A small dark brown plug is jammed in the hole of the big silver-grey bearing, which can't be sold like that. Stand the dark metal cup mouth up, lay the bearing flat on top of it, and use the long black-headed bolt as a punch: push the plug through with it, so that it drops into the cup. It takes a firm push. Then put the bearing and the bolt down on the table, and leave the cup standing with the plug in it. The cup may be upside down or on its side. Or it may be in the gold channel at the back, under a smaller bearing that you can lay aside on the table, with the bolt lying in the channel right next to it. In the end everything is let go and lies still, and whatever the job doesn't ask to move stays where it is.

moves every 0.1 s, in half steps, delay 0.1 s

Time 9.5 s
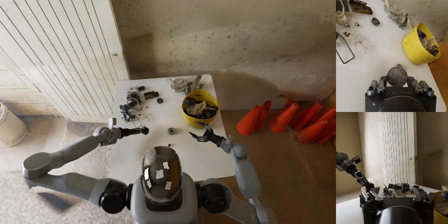C558 R524777397414501551551507586086e604784270 L456798403573556539567429476048e354711311

R458500506504480505500 L513482501495496478500
R439498499506470509500 L522474500493494470500
R457500503506480506500 L513486501496494481500
R460502507506482506500 L516482498497496479500
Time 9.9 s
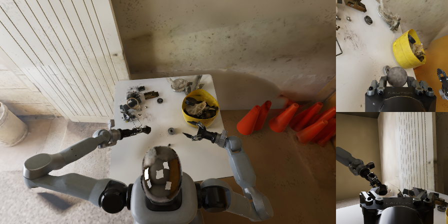C558 R514777397407496537536506593086e602788283 L459795403580546540556419481048e354714311

R446500503506474509500 L525470497496496466500
R445500505505474508500 L525474497493494462500
R452500505505478508500 L524474499492494464500
R459498505503482507500 L527472496492496464500
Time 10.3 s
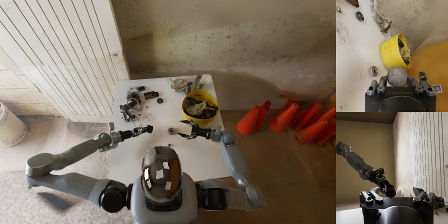C558 R502776397402488517517503599086e597793297 L465788401588522541530405487048e354717314

R466500504502484504500 L527472496494494465500
R472500503504486505500 L528474497493494467500
R473502504502490504500 L529472495492496464500
R475502503502490504500e499494535 L529472495493496462500
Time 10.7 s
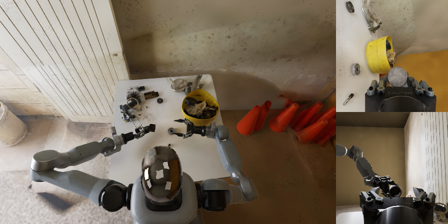C558 R496776397401485508507502600086e594794305 L471782400590501544504400493048e356720321

R477500502502488504500e502488537 L527474496494496465500
R480504501502490501500 L527476496494496468500
R483500504502492501500 L523478498494496472500e507536519
R486500500502494501500 L519484496495498478500e503536509
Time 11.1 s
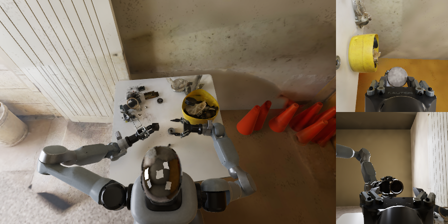C558 R492776397401483501501500600086e593793310 L476777399586483547482402498048e358725327

R492500502 L509486501499498487500
Re515484510 L509490501499498490500
Re521480509 L510486499499498487500
L512490496497498486500e503524507
